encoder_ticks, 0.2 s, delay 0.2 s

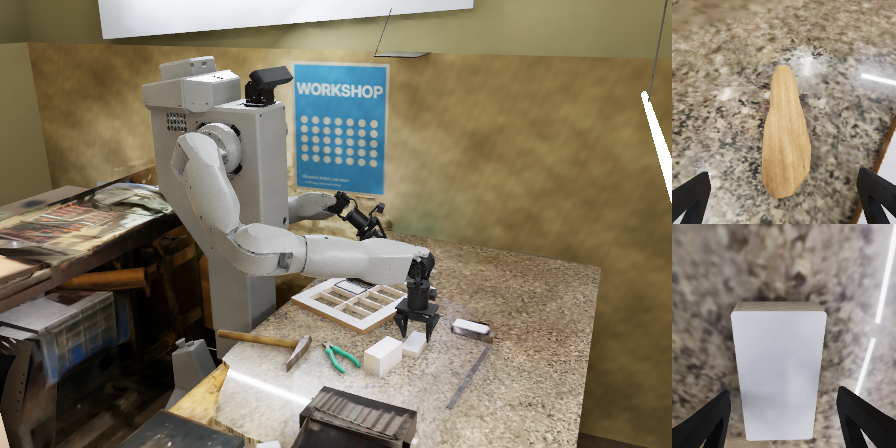R joints -66 -41 82 78 7 -42 74, 661 -204 37, 1 -1 -100, 99 -11 1, 65. L joints -29 16 3 -138 41 53 -39, 404 295 91, 74 16 -65, 21 -98 0, 90. Torso joints -151. Base. Head -6 50. Camera 983 -1589 873, -35 87 -34, 93 37 0
1302,1585,2977,2930,2128,1565,2892,65,1723,2235,2078,481,2518,2656,1608,90,-151,0,0,2048,1979,2617

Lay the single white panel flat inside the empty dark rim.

1309,1588,2977,2923,2128,1569,2884,65,1723,2235,2078,481,2518,2656,1608,89,-151,0,0,2048,1979,2617
